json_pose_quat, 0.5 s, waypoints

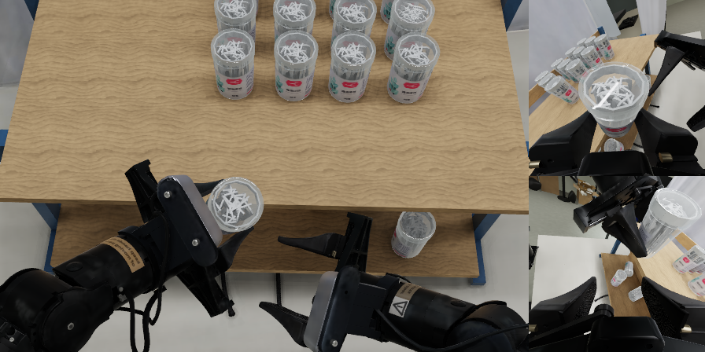R 227 -11 320, 47 77 -44, 87 -32 38, 64. L 286 46 361, 60 -64 -48, -80 -48 -36, 47. Camera 5 20 989, 45 -2 -89, -5 -100 0
{"right": {"position": [0.227, -0.011, 0.320], "rotation": [0.154, -0.633, -0.564, -0.507], "gripper": 0.064}, "left": {"position": [0.286, 0.046, 0.361], "rotation": [0.101, 0.699, -0.500, 0.500], "gripper": 0.047}}

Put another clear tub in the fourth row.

{"right": {"position": [0.288, 0.046, 0.191], "rotation": [0.157, -0.758, -0.402, -0.489], "gripper": 0.065}, "left": {"position": [0.357, 0.052, 0.353], "rotation": [0.065, 0.838, -0.228, 0.491], "gripper": 0.003}}
